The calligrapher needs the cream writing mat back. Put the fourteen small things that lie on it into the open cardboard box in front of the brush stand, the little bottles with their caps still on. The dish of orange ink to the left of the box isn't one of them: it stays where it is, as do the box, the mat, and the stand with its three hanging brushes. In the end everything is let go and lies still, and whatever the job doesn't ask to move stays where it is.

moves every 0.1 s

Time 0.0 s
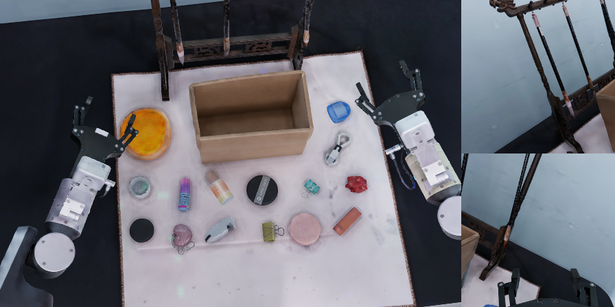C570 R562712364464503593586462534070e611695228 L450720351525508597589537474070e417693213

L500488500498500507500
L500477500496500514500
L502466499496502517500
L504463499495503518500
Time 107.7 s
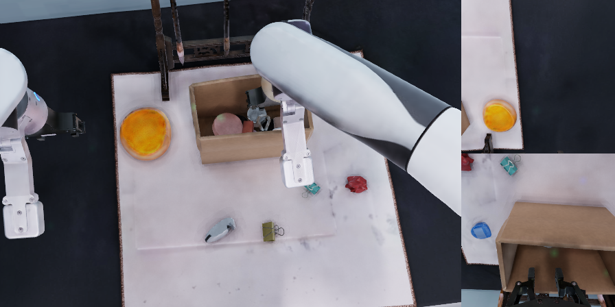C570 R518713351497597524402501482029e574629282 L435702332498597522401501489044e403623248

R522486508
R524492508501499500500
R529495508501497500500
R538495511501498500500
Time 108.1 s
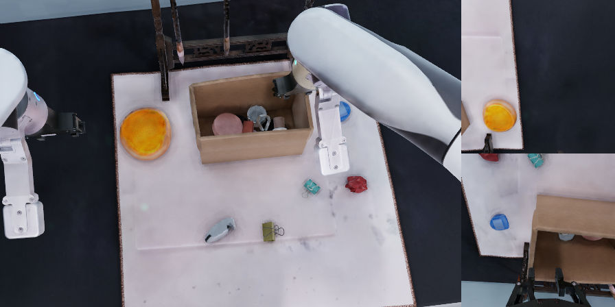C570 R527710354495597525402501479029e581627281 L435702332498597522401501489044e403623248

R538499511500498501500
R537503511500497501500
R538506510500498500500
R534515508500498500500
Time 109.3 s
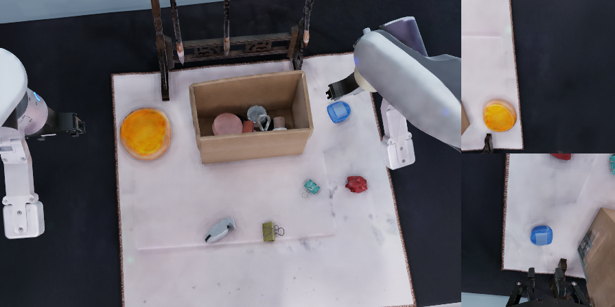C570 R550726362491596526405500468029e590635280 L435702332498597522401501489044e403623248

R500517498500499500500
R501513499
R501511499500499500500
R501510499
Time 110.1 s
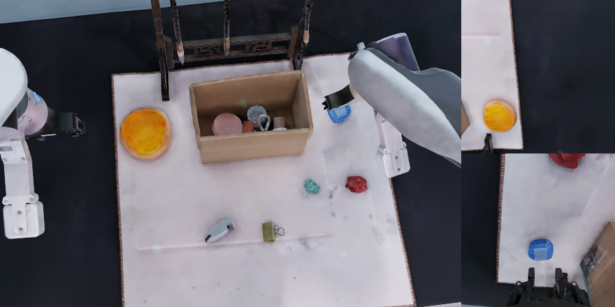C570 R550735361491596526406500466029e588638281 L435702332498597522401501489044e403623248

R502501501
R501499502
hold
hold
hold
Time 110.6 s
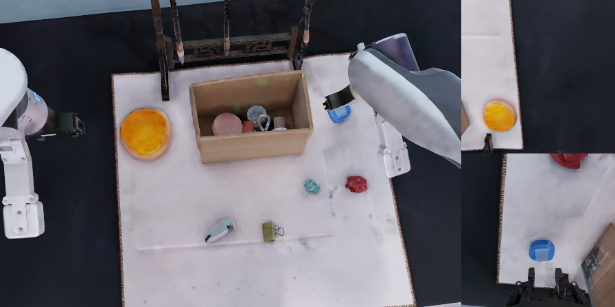C570 R550735361491596526406500466029e588638281 L435702332498597522401501489044e403623248

R500509501500499500534
R500516500500498501534
R501521497499498500524
R501516498499499500506
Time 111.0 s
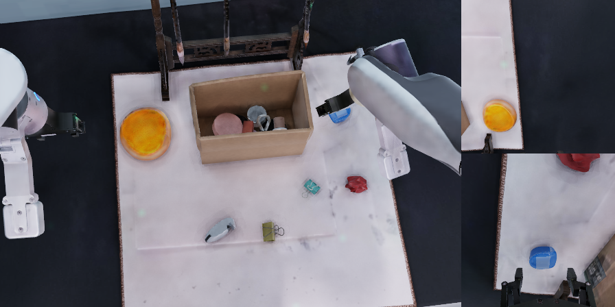C570 R550740362490596526407500464062e586641281 L435702332498597522401501489044e403623248

R500512499
R500511499
R500511498
R500510498
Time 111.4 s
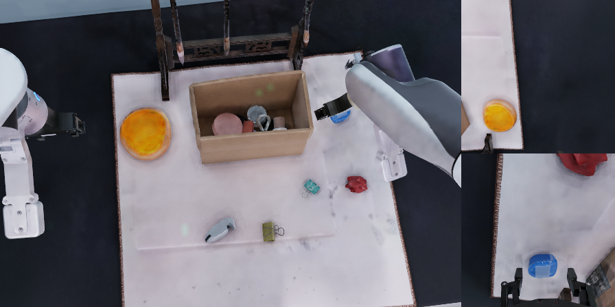C570 R550744362490596526407500464062e585644281 L435702332498597522401501489044e403623248

R501509499
R500510499
R500509498
R500505498
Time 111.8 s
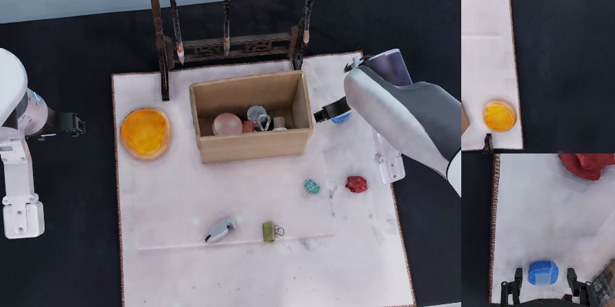C570 R550746362490596526407500464062e584645281 L435702332498597522401501489044e403623248

R500502499
hold
R500502499
R500502499
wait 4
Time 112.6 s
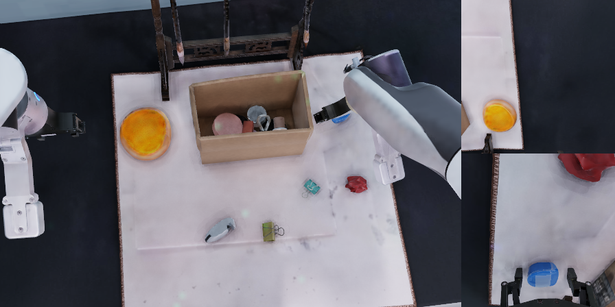C570 R550747362490596525407500464062e583646281 L435702332498597522401501489044e403623248

R500500499500500500460
R500499500500500500460
R501499500500500500460
R501499501501500500460
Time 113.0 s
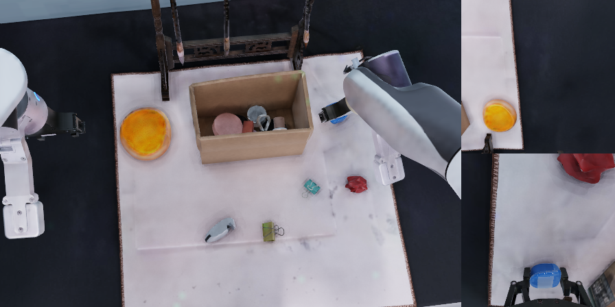C570 R550747361490596525407500463041e583646281 L435702332498597522401501489044e403623248

R500499501501500500460
R501499501500500500460
R500499501
R499486500
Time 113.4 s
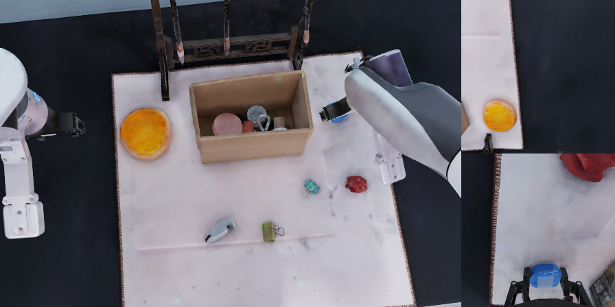C570 R550746361490596525407500463041e584645281 L435702332498597522401501489044e403623248

R498474499
R497456501499503500490
R494447500497505500490
R490441501498505500490
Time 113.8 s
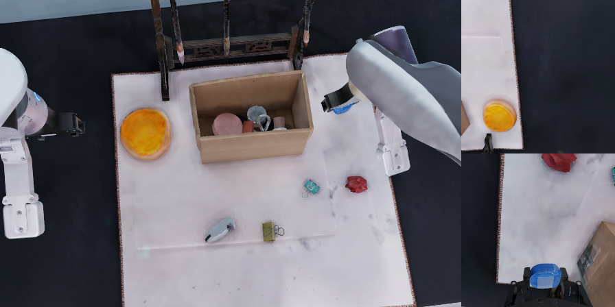C570 R549730360492597522405500468041e586636281 L435702332498597522401501489044e403623248

R489441500498505500490
R481445496498504500490
R474449494498504499490
R466466490498503499490
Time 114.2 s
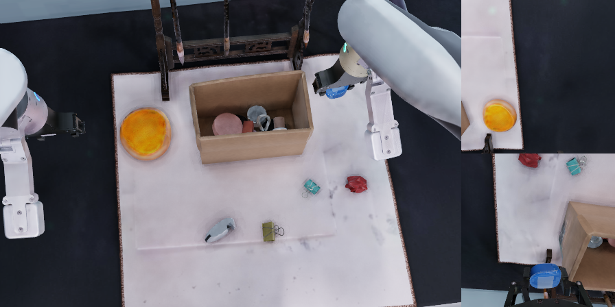C570 R541710357495598518403499475041e584626281 L435702332498597522401501489044e403623248

R465479490499503500490
R468489488498502499490
R468496488498502499490e477491501
R466503488498503499490e476496502
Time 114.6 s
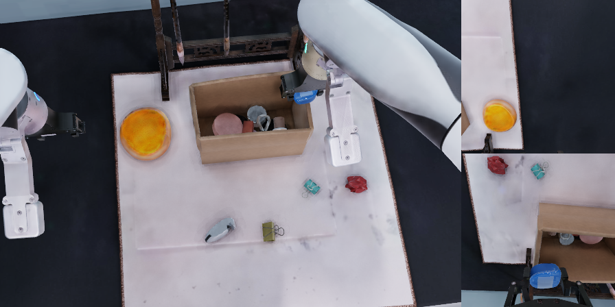C570 R528707351496599515402499480041e576622281 L435702332498597522401501489044e403623248

R470506488498503498490
R474515490498502499490
R478524491498502499490
R487533493498503499490
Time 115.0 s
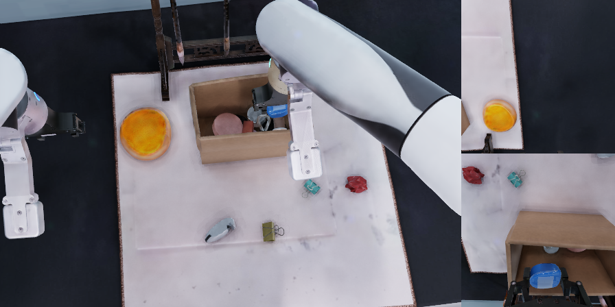C570 R518713348498599513401500484041e568625281 L435702332498597522401501489044e403623248

R493537496498503499490
R498536497497503499490
R498522497e496521502
R499518498e500518501
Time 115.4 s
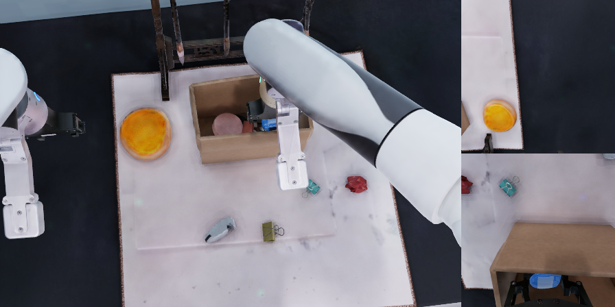C570 R518723347500599512401502486041e564633282 L435702332498597522401501489044e403623248

R498519499
R499520498
R498516498
R500513499
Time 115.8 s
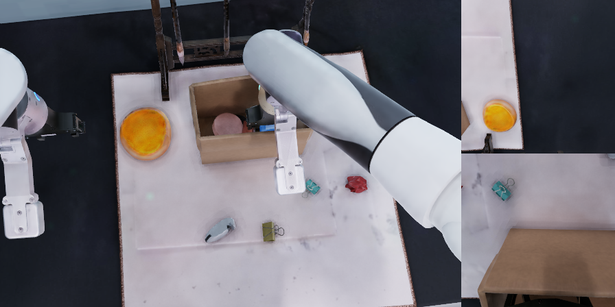C570 R517729347499599511401501487041e564638282 L435702332498597522401501489044e403623248

R500511499499501500490
R500510499
R500510499
R500510499e502511500
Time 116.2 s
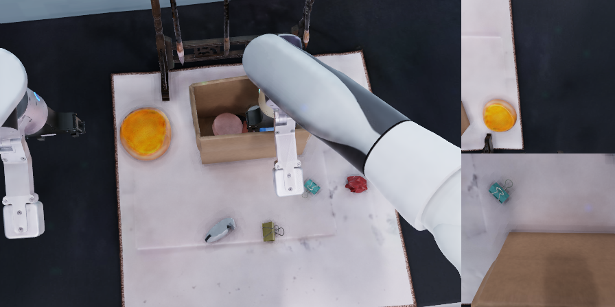C570 R517732347499599510401501488041e563640282 L435702332498597522401501489044e403623248

R499510499e502511500
R498507497
R499503498
hold
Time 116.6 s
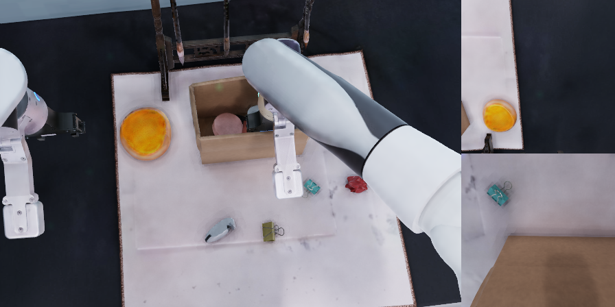C570 R517734347500599510401501487041e563643282 L435702332498597522401501489044e403623248

hold
hold
R500500500500501501514
R500500500500500500510
R500500500500500500509
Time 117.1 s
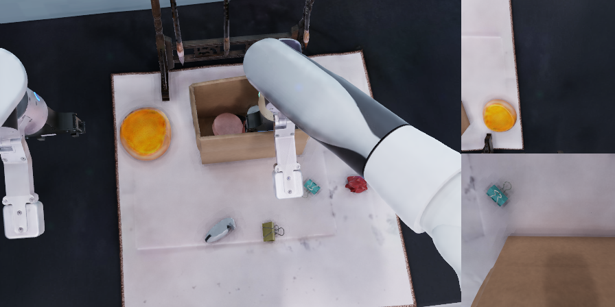C570 R517734347499599510401501488049e563643282 L435702332498597522401501489044e403623248

hold
hold
hold
hold
R500486500
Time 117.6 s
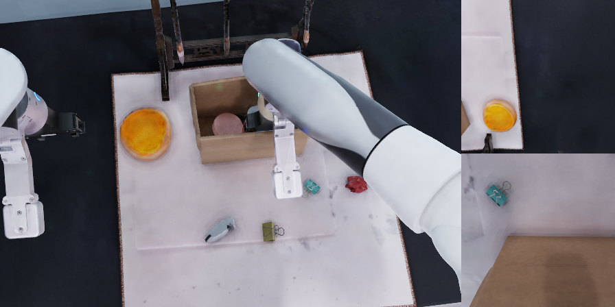C570 R517734346499600510401501488050e563641282 L435702332498597522401501489044e403623248

R500473500
R501455503
R501446503502502500500
R507453501502502500500
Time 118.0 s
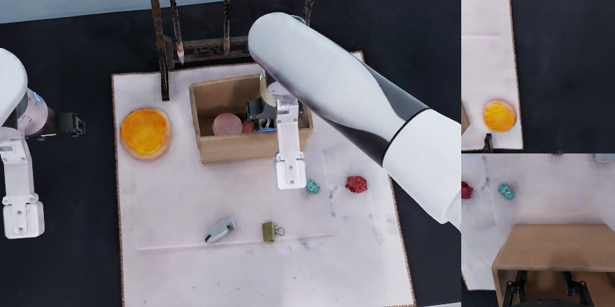C570 R518720346500600510401501489050e567634282 L435702332498597522401501489044e403623248

R512465497
R523478490501502500500
R529484487
R529489487501502500500
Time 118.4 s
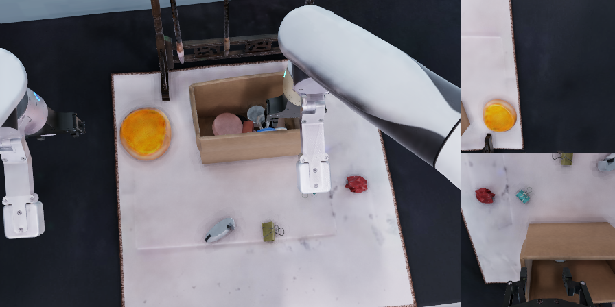C570 R526710342499599511400500492050e580625281 L435702332498597522401501489044e403623248

R530495486
R533501484501502500500
R535504483e534487487
R523502489e520488491
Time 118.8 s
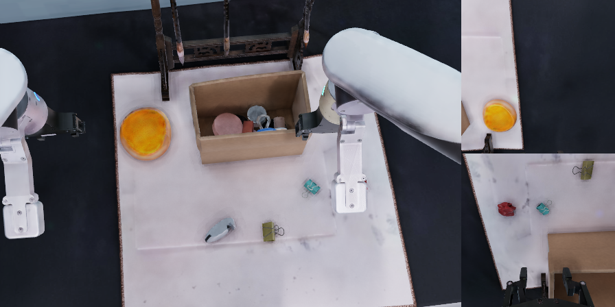C570 R538711336499599512400500494050e594622277 L435702332498597522401501489044e403623248

R522507491501502499500
R524515489
R530521484500502500500
R519515489
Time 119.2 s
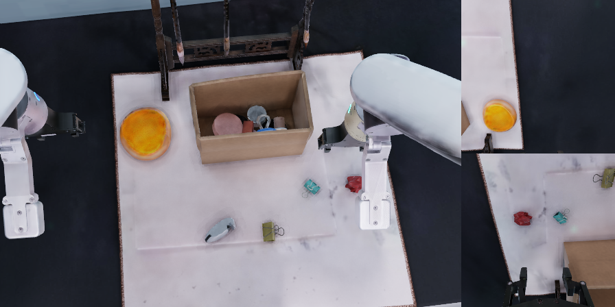C570 R547716332500599513400500496050e602622274 L435702332498597522401501489044e403623248

R516520490
R515526491500502500500
R518530489
R513523491
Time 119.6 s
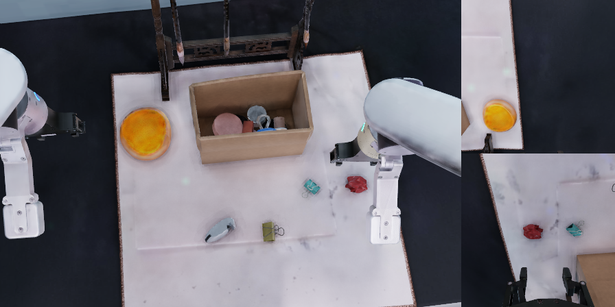C570 R553725329500599513400500498050e606625273 L435702332498597522401501489044e403623248

R510519493500501500500
R508517494
R507515495
R505512496
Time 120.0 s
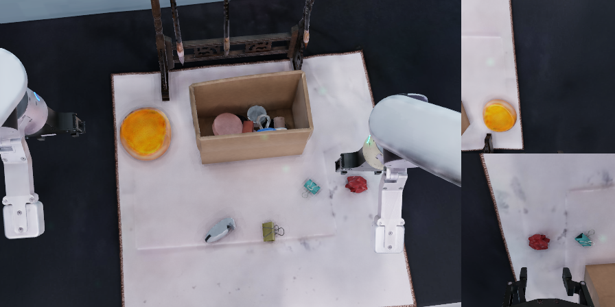C570 R555730328500599514400500499050e608627272 L435702332498597522401501489044e403623248

R504510497500501500500
R504509497
R504509497
R504509497
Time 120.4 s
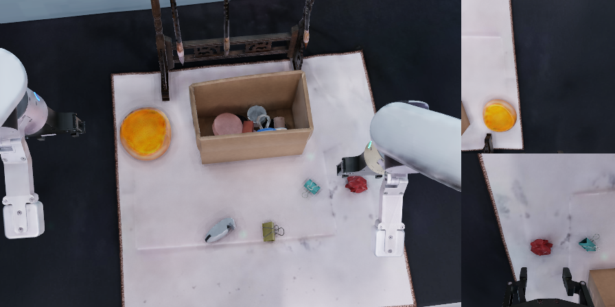C570 R556733327500599514400500499050e608629272 L435702332498597522401501489044e403623248

R504509497
R503506498
R502503499
hold
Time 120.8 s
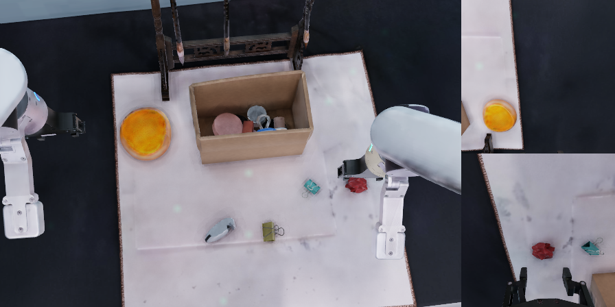C570 R557735326500599514400500499050e608630272 L435702332498597522401501489044e403623248

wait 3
R501511499500501500509
R501518499500500500509
R501520498499500499507
R500514499
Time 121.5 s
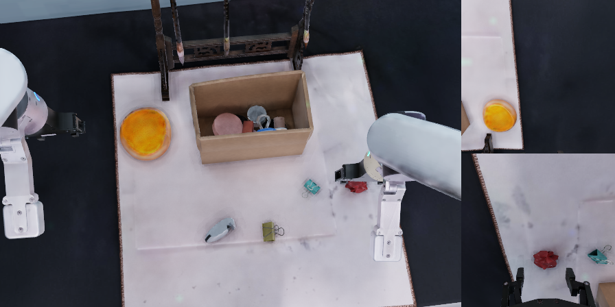C570 R558741326500599514400500500059e607632273 L435702332498597522401501489044e403623248

R499511500
R499510500
R499509499
R500508499
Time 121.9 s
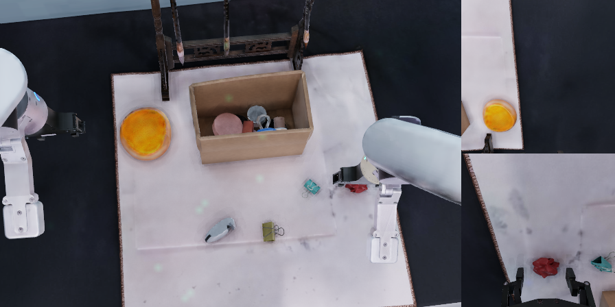C570 R557744326500599514400500500059e606634274 L435702332498597522401501489044e403623248

R500508500
R500508500
R499507499
R499504499
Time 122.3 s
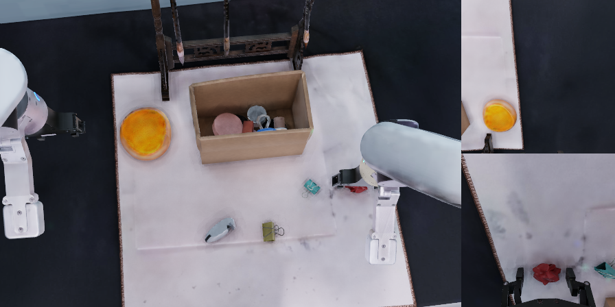C570 R558747326500599514400500500059e606636274 L435702332498597522401501489044e403623248

hold
hold
hold
R500500501500500500460
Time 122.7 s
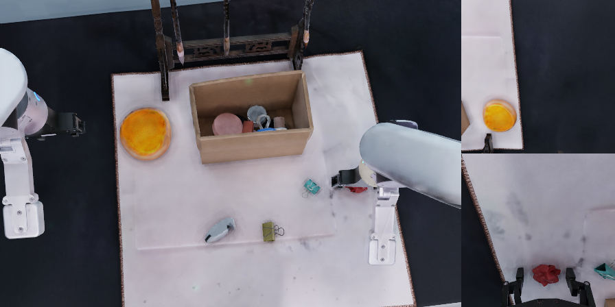C570 R557747326500599514400500500054e605636274 L435702332498597522401501489044e403623248

R500500501500500500460
R500500500500499500460
R500500499500499500466
R500500499500500500466
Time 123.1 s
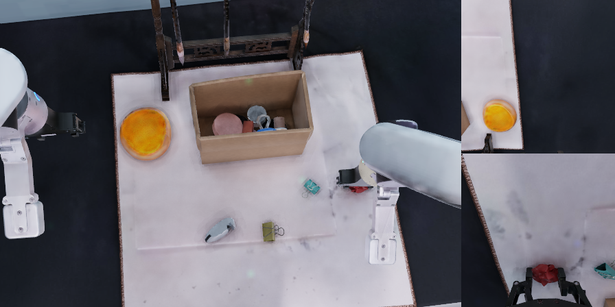C570 R557747327500599514400500500035e605636274 L435702332498597522401501489044e403623248

R500499499500500500466
hold
R500487500
R501473501
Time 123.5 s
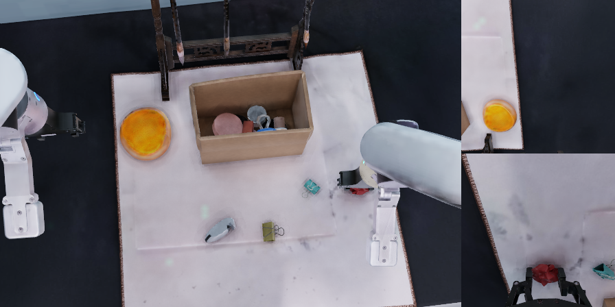C570 R557746325501599513400501499035e606635274 L435702332498597522401501489044e403623248

R497456506503501501490
R493446508504502502490
R483444513505502502490
R477446517505501501490
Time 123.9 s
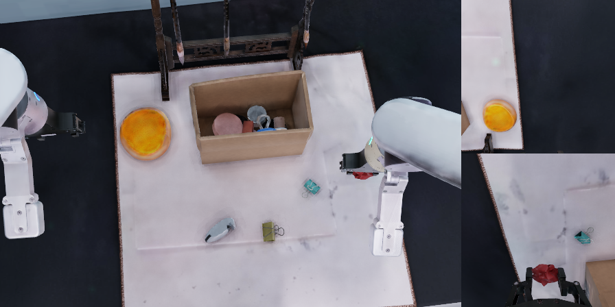C570 R554726328500599516400499502035e608626272 L435702332498597522401501489044e403623248

R468451521505500501490
R464455523505500501490e479488509
R464467522504501501490e476493511
R466477520503501501490
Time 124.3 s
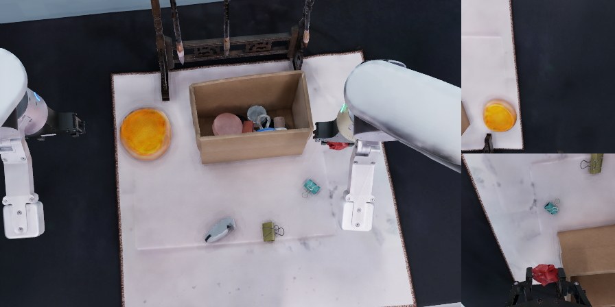C570 R541711335499598520400498504035e601621275 L435702332498597522401501489044e403623248

R468482519
R479488512
R478493512503500501490
R473494515503501501490
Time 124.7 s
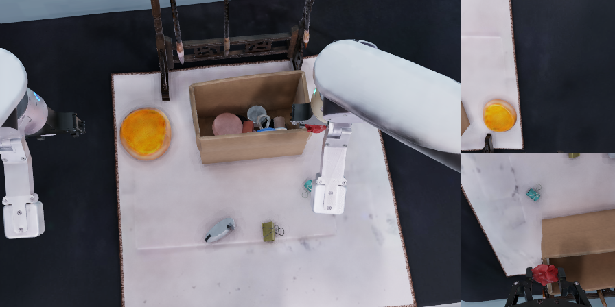C570 R533707339499597523400498505035e593620277 L435702332498597522401501489044e403623248

R465494518e465498509
R478496511e475496505
R479498512503500499490
R473499516503501500490
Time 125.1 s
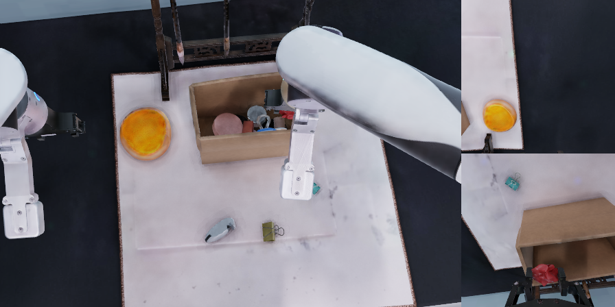C570 R522706345499597526400497505035e581620280 L435702332498597522401501489044e403623248

R464501517502501501490
R477501510
R478506510502500500490
R474510514
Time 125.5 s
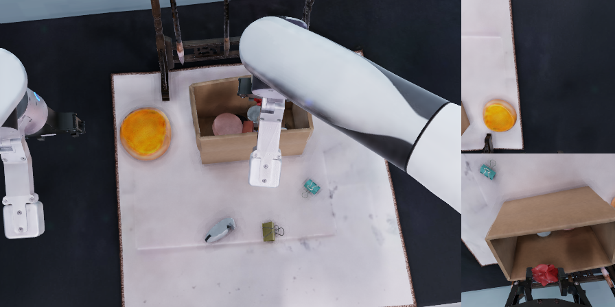C570 R512707351498596528400496507035e570624281 L435702332498597522401501489044e403623248

R468513513502500501490
R474519511
R481525508502501501490
R489534503
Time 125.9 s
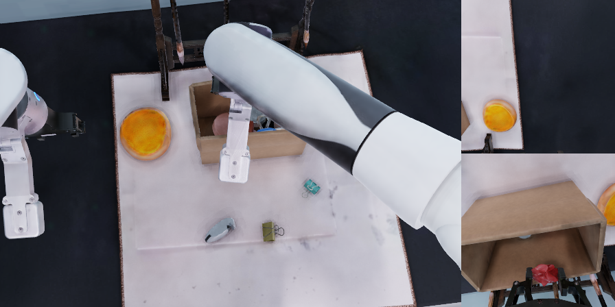C570 R503715355497595531400495507035e559632281 L435702332498597522401501489044e403623248

R495537500501501500490
R499535499501501500490
R499529498e500523500
R500523499e500521499
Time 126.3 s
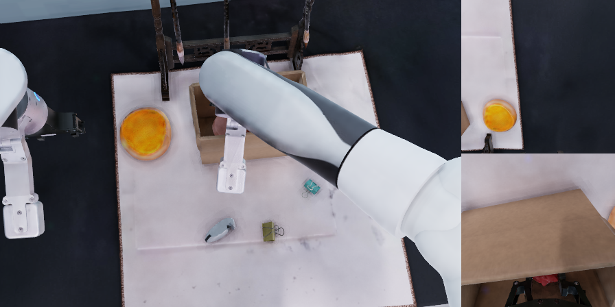C570 R502727355498594533400495507035e557640281 L435702332498597522401501489044e403623248

R498520497
R498515499
R498512499
R499510499
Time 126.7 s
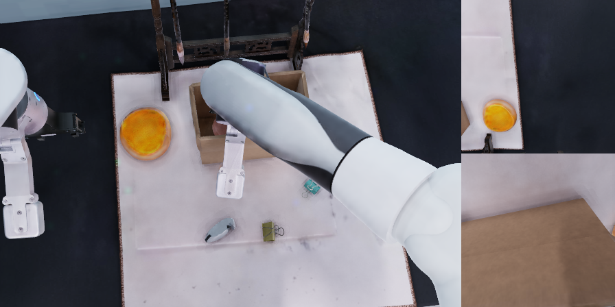C570 R502732355497595532400494508035e556644280 L435702332498597522401501489044e403623248

R499509500
R499508500
R499508499e501510499
R500508500e501511499
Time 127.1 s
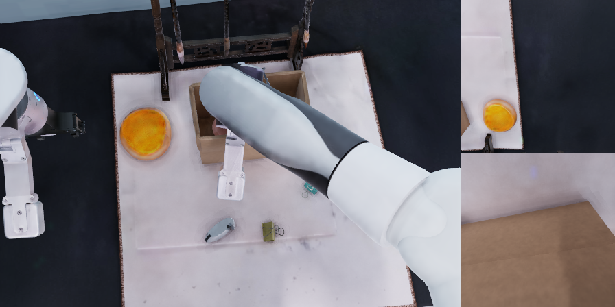C570 R502735355498595533400495507035e555647280 L435702332498597522401501489044e403623248

R498506498
R499502499
hold
hold
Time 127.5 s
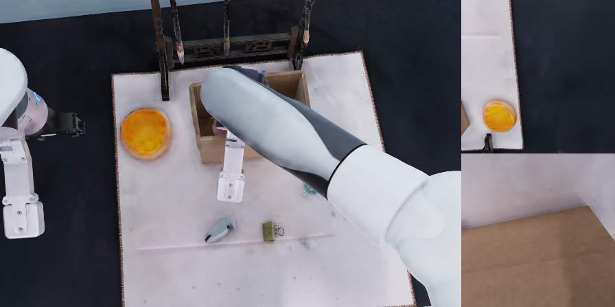C570 R502737355497595532400495508035e555648279 L435702332498597522401501489044e403623248

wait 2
R500500500500500500514
R500499500500500500512
R500499500500500500511
hold
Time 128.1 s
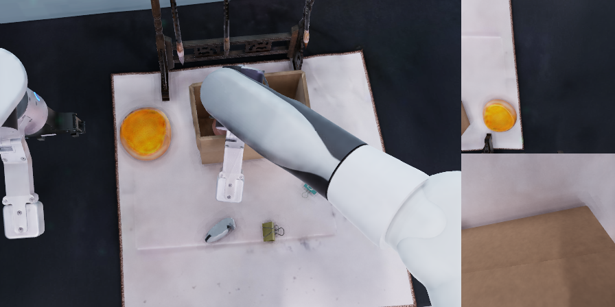C570 R502736355497595532400494508045e555648280 L435702332498597522401501489044e403623248

hold
hold
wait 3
R500487501
R500474501
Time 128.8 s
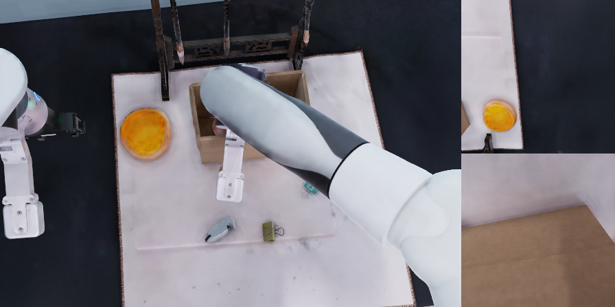C570 R502734354498595531400495508046e556646280 L435702332498597522401501489044e403623248

R500456502
R500446501
R503453500
R506466497501501501500
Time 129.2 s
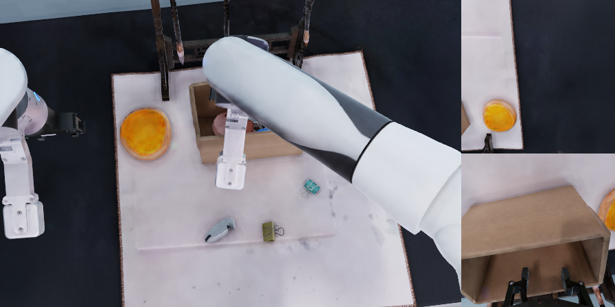C570 R503716354497595532401494508046e563637282 L435702332498597522401501489044e403623248

R515478488498505502500
R522481481496508503500
R521486484496507502500
R522492483496508502500
